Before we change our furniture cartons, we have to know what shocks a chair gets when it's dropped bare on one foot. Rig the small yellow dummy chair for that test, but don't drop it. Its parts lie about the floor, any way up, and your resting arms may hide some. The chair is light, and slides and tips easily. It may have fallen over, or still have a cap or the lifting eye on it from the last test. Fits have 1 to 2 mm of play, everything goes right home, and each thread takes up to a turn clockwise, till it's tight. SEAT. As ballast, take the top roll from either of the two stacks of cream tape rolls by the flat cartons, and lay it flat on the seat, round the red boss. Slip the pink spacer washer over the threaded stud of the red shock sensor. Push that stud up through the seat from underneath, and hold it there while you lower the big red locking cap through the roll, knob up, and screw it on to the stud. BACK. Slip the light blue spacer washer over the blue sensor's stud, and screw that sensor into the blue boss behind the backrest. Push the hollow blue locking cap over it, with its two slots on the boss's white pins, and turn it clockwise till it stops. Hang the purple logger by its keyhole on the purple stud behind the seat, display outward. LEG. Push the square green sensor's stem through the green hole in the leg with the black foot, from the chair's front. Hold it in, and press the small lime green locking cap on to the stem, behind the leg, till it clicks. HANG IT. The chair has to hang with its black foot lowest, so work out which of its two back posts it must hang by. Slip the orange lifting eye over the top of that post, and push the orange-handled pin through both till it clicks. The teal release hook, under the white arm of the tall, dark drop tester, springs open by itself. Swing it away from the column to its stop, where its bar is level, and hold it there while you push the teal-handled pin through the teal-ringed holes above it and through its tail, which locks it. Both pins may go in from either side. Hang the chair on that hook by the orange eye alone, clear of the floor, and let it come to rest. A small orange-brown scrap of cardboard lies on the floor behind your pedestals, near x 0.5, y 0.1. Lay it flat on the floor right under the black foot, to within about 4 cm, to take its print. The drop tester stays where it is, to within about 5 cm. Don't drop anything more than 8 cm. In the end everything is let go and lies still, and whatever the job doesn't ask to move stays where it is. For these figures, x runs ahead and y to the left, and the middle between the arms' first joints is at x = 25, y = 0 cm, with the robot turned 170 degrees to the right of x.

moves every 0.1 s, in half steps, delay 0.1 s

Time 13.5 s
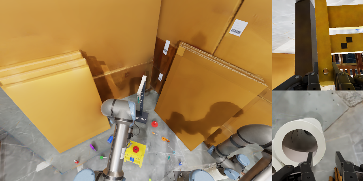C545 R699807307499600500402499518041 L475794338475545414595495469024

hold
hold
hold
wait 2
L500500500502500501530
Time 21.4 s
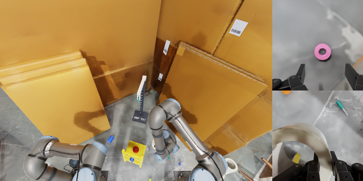C545 R564824357503600496552495415022 L367871316500600500405500532067

R345518496503432503490
R343518496502432505490
R344518494502432505490 L503504499
R346518493501432503490 L503504499
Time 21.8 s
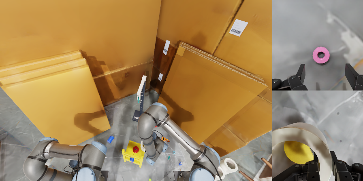C545 R539827356502600498580498440022 L366870316500600500405500532067

R378512495501446503490
R409508498501460503490
R456502501501482503490
R478500501501492503490
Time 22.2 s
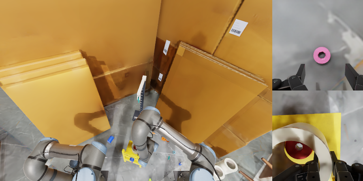C545 R517830355500600499596499471022 L367871316500600500405500532067

hold
hold
hold
hold
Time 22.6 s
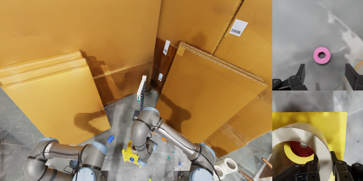C545 R517830355500600499596500470022 L367871316500600500405500532067

R499508502
R500518500
R500526500
R499526497500502500490
R498516499
R498506499
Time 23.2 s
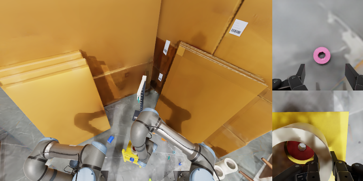C545 R517834355500600499595500470022 L367871316500600500405500532067

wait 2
R497502501
hold
R498504499
R500506500
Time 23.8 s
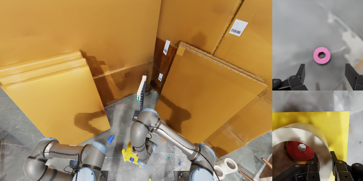C545 R517835355500600499595500470022 L367871316500600500405500532067

R500506500
R500506500
R500506500
R500508500
